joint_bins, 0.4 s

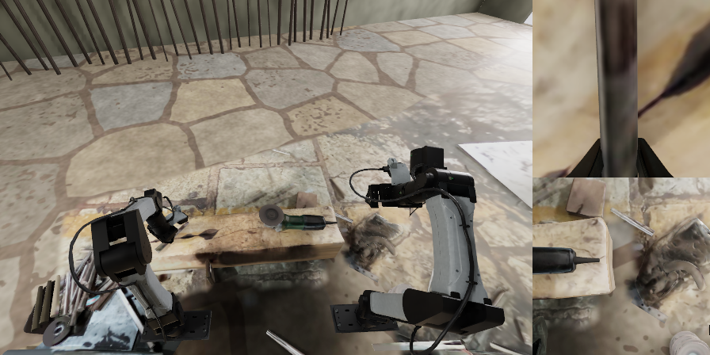R joints -13 77 97 -83 -7 -11, 276 -354 447, 47 1 -88, -1 -100 -2, 98. L joints 18 107 65 -51 0 54, 296 405 158, -3 0 -100, -59 -81 2, 20. Camera -102 43 1002, 65 -4 -76, -4 -100 2

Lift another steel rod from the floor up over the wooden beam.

116 128 120 129 123 125 255 129 121 137 112 128 127 0
